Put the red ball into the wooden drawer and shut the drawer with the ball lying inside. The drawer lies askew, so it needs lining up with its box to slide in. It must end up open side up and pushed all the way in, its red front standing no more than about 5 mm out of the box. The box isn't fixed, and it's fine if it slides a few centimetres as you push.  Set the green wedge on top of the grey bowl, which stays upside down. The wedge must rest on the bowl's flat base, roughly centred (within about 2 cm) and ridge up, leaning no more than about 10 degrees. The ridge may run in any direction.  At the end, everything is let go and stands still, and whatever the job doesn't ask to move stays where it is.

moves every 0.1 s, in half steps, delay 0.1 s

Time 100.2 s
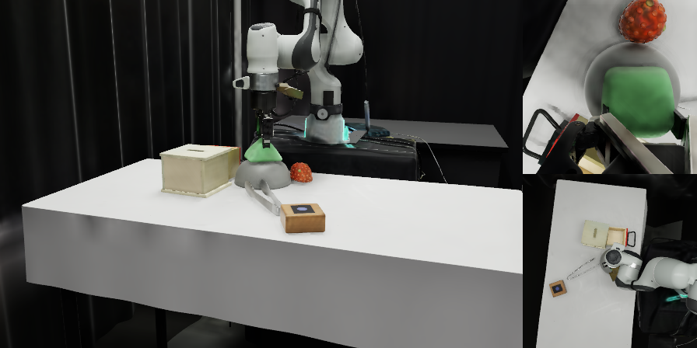C514 R503570612500600502518502402068e546422680

R499500494
R499500494496496501519
R499500496496496501519
R500500498498498500519
R500500500498498500513
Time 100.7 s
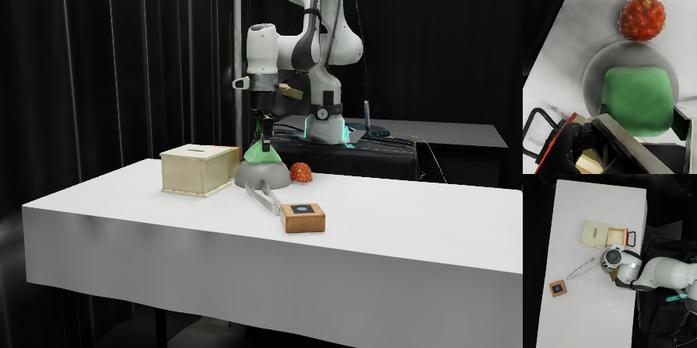C514 R503570612500600501518501402080e546422680

R504476501
R507450502
R539432507
R573418511
R597436517502492500500
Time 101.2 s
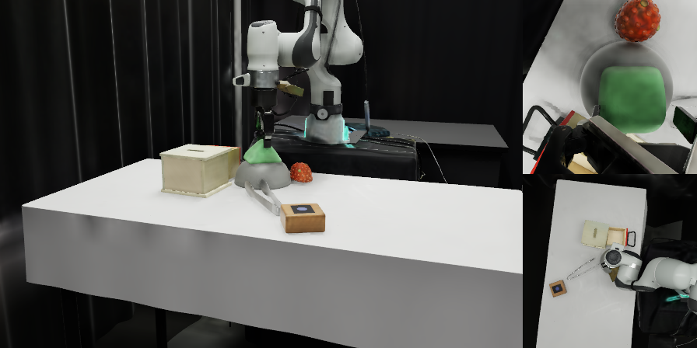C514 R504567610500600500520500402086e547421682

R611462524502484501500
R615504533503480503500
R614536536503480503500
R596546532501484506500
R579544528501488506500
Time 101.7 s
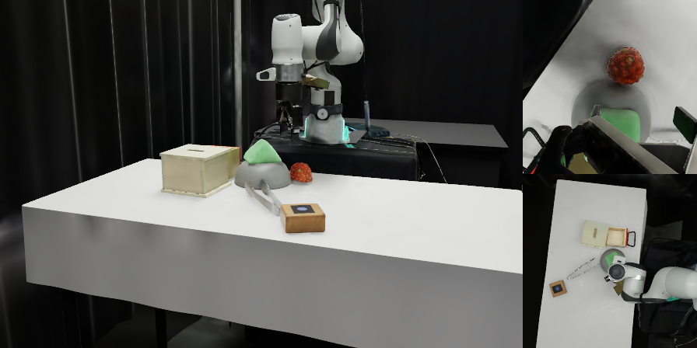C514 R524565611502600500531499405086e552418688

R546528520501494506500
R522514513
R504504509
R500500508
R500500508
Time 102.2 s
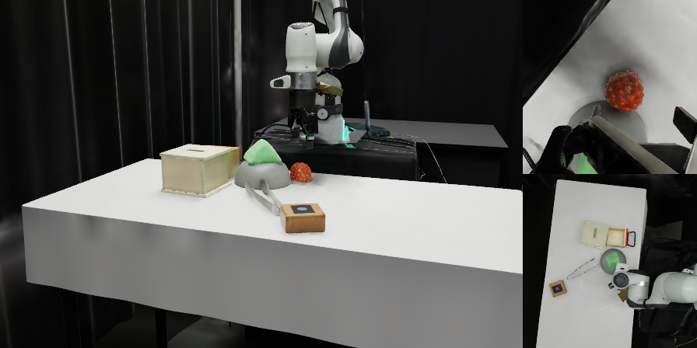C514 R532569613502600500536499407086e554419687

R500500508
R500500508
R502500508
R501498506
R499498504
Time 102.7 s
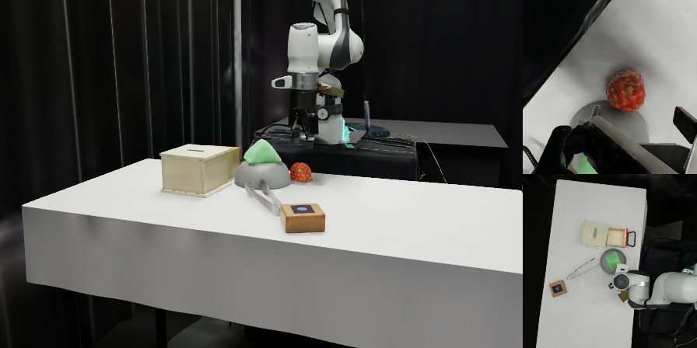C514 R532570613500600500535500406086e554419687

R499496502
R498496500
R498496500
R500496500
R500496500
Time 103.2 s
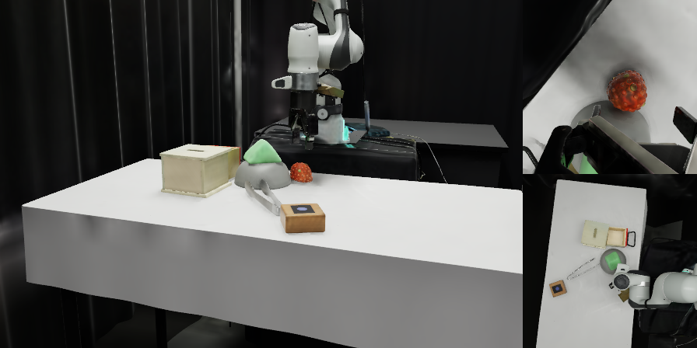C514 R532570614500600500535500406086e554419687

R500496500
R500496502
R500496502
hold
hold
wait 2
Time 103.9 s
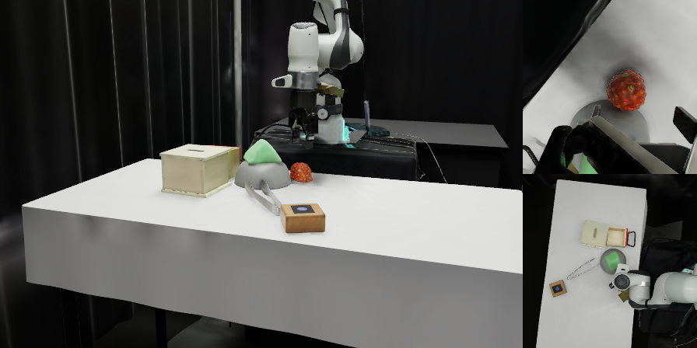C514 R532569614499600500535500406086e554419687

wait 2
R500524500
R499548502
R498574500
R498596499
R497602495
R496598493
R495586489
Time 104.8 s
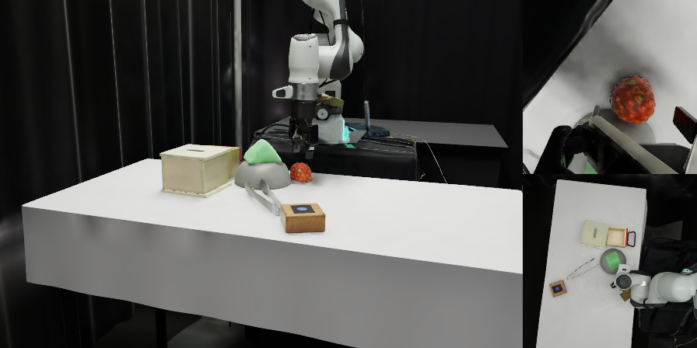C514 R532579616499600499535500406086e552421680

R494574485
R493554481
R495538479
R495526479
R495520481
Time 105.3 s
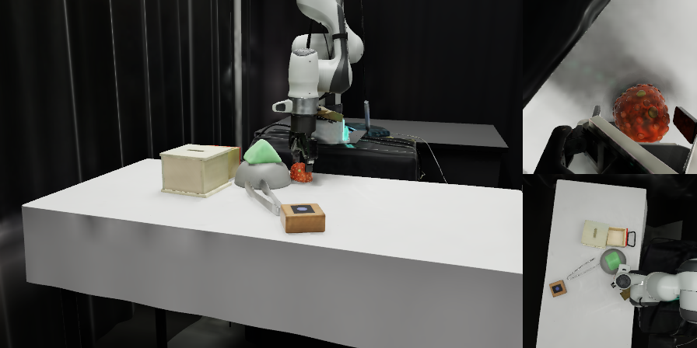C514 R532587616499600500535501406086e549426671

R496518483500500498460
R496518484500500498460
R497518486500500498460
R500516490500500498460
R501514496501500498460
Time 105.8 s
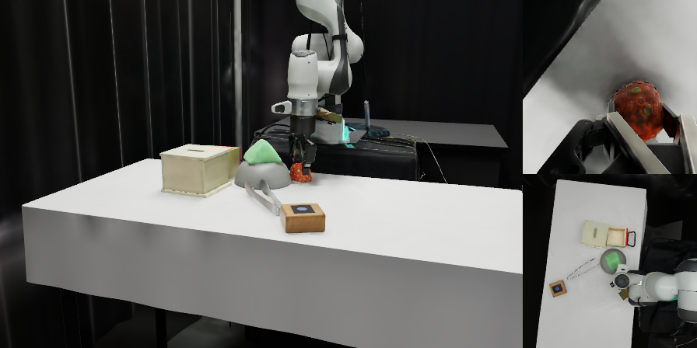C514 R532588615499600500535500406056e549426669

R501514496501500498460
R501514496501500498460
R501514496
R501514496
R501514496
R503514495
R501490496
R499466496
R485424498
R470386503
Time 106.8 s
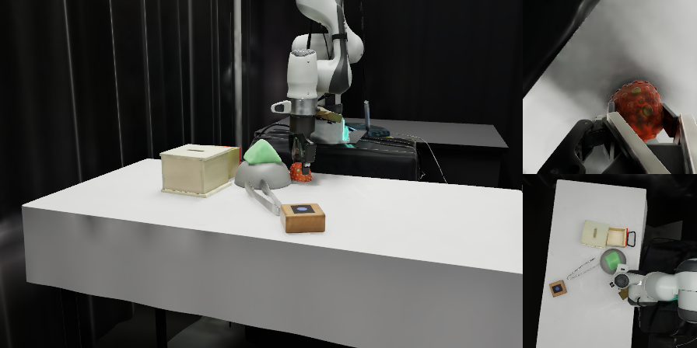C514 R531587614499600500535501406056e549425671

R457350511
R447330519
R441326527
R438332532
R422350536
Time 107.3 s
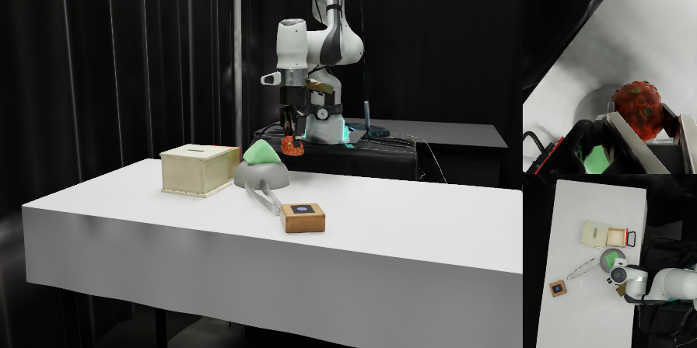C514 R523564613501600501534500406056e553418689

R406368538
R380418540501492504490
R362460542501490504490
R354506542503488503490
R351534541505488503490
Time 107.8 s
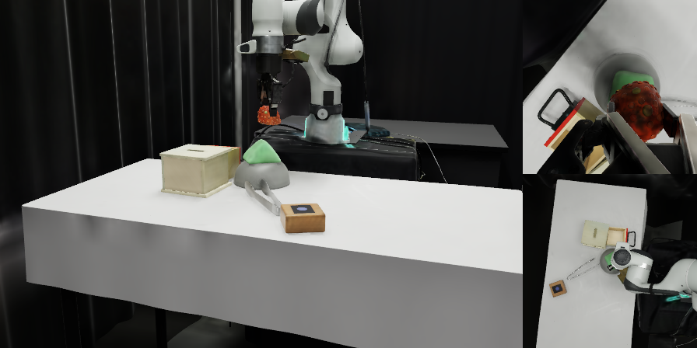C514 R505545618501600498536497407056e554416703

R352554535507490502490
R352564526507492502490
R365566519505492503490
R377562512504494501490
R401550508
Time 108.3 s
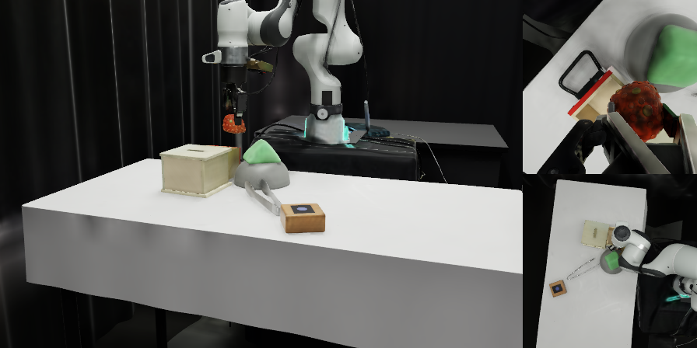C514 R479554625499600500541500409056e546419693

R421536505502496500490
R449520500
R473506498
R487498497
R494492500
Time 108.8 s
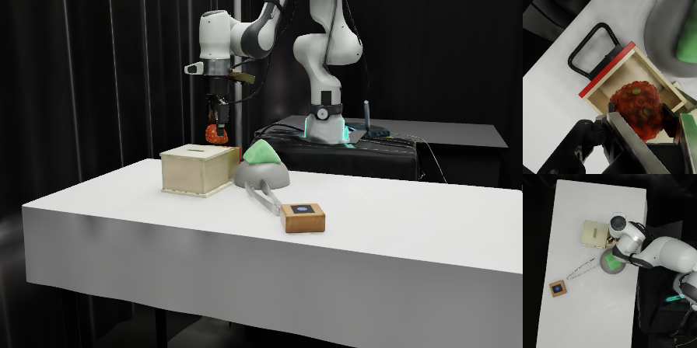C514 R468561626499600502543502410056e539423683

R496492499
R496494501
R496494501
R497494503
R499496502
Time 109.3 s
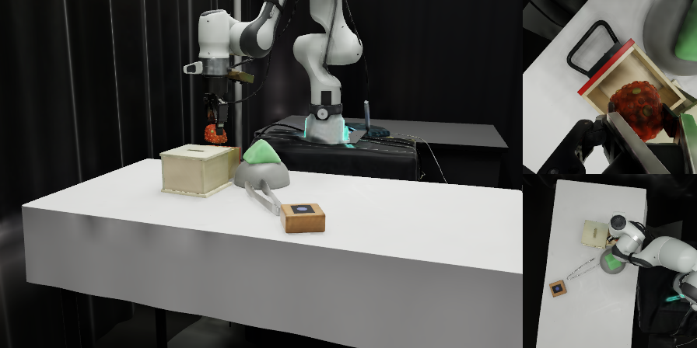C514 R467560626499600501543501410056e539423683

R500496502
R504498501
R504498501
R504498501
R504498501
R504498501
R504498501
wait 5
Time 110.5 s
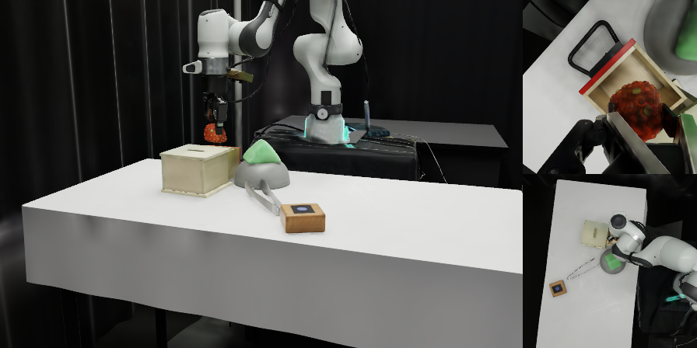C514 R467560626499600501543501410056e539423683

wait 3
R502520501
R502538501
R500562502
R498582499
R493592498
R491594496
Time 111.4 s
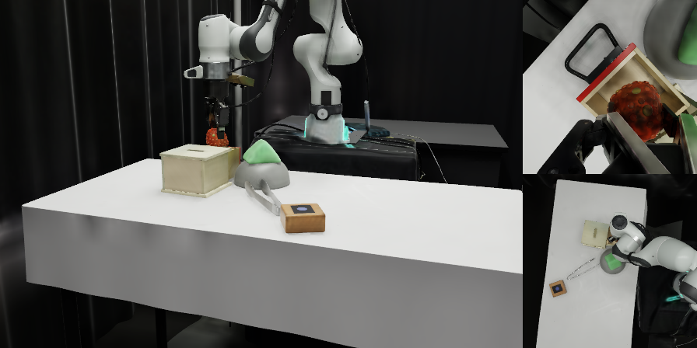C514 R468565627501600500542500409056e538424681

R489586497
R487574497
R487562497
R484554496
R484540494
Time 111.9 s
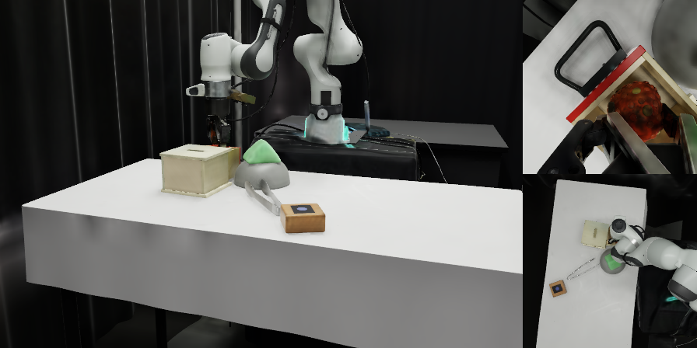C514 R469577627501600501542501409056e534428674

R484530492
R484522492
R483518490
R484516492499500502515
R485518491499500502515
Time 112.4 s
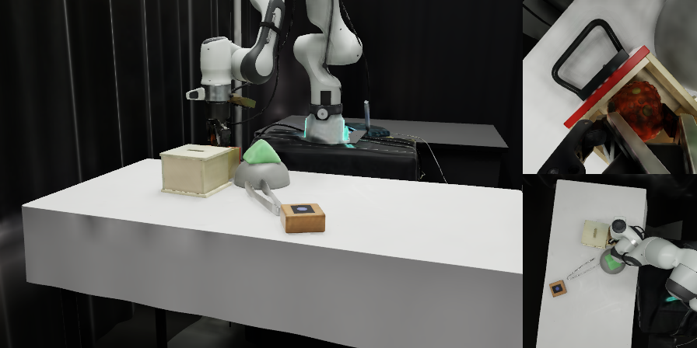C514 R469579627500600501542501409056e532430672

R486518493498500500515
R491514496500500500510
R493510498
hold
R502474500
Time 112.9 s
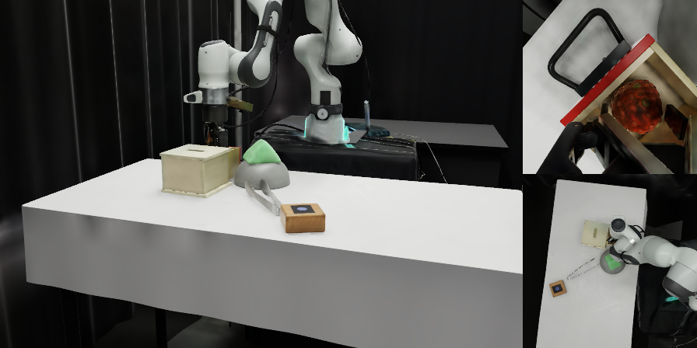C514 R467582626500600500542500409071e531431671

R504448499
R505418503498504500500
R510392508500510500500
R516388523498526500500
R523396535499538502500
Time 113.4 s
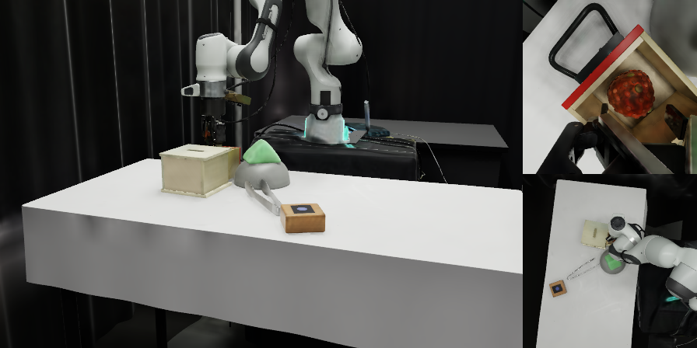C514 R465575624500600498540498408071e533429674

R535426559497546503460
R549454581497550503460
R558480599496550501462
R561492604495550503477
R561498606495550503491
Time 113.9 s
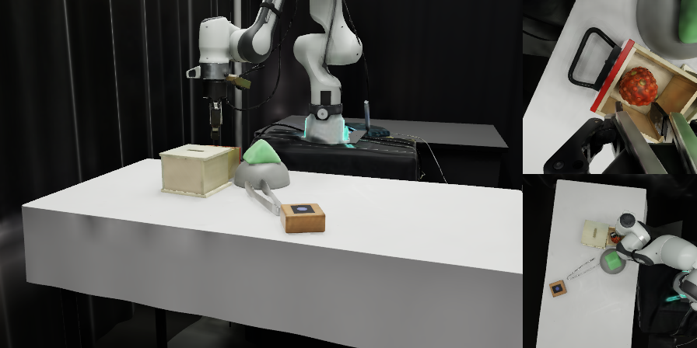C514 R466565633497600495512495401035e539422685

R563498604493552504500
R562498600491552504500
R561500598491550504500
R559516578489542505500
R554530559489534505500
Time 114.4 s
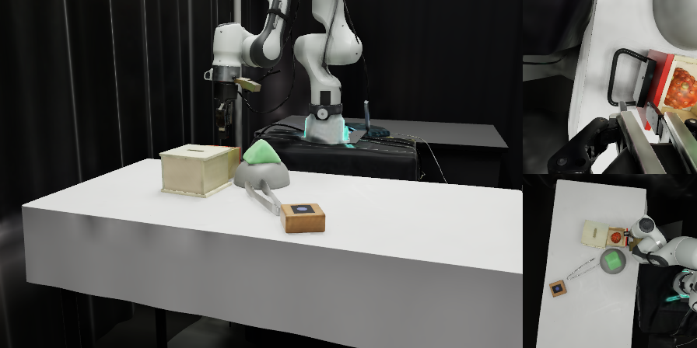C514 R472568650492599493481491402030e542419694

R544550528490522502500
R534562506492514502500
R524554496
R515560492e467528417
R506560492
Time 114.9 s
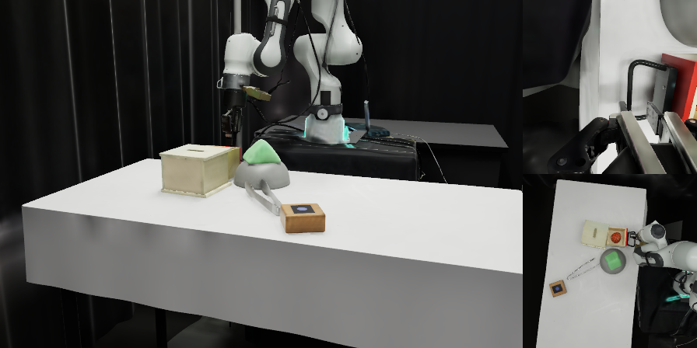C514 R477575655489599487469484406030e541420691

R498550492
R493544496
R491536498
R493528498
R495518497
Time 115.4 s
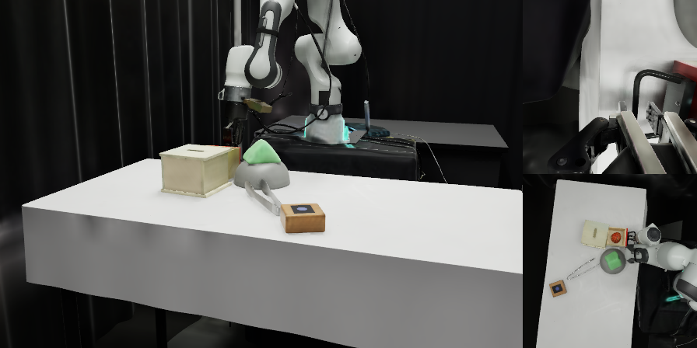C514 R478584654489599489469486406030e535425680

R497514497
R497512497
R498514499
R498516499
R498514500
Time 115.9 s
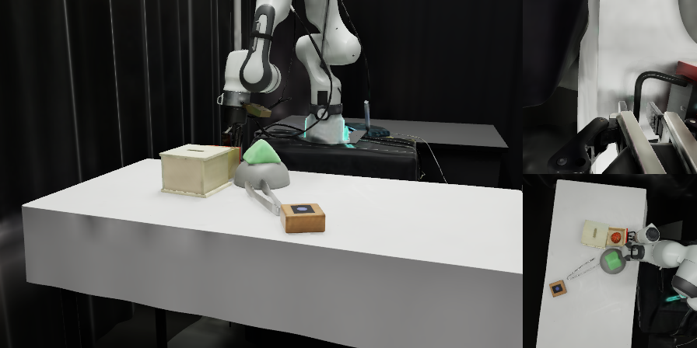C514 R477588653489599489469486406030e531428677

R498508500
R498504500
hold
hold
R500496500
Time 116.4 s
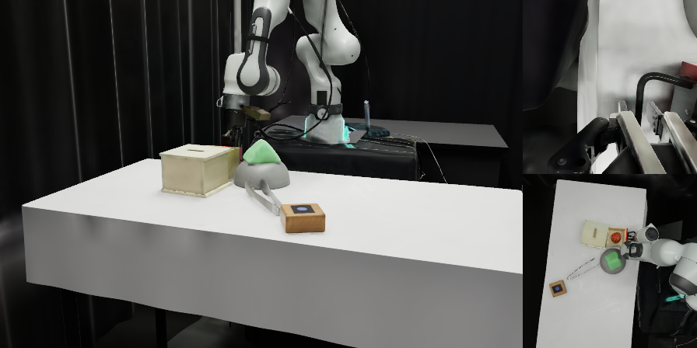C514 R477590653489599489469486406030e529429676

R500496502
R500496502
R500496502
R502496501
R502496500
R502496500
R502496500
R502496500
R502496500
R502496500
R502496500
R502496500
R502496500
R502496501
hold
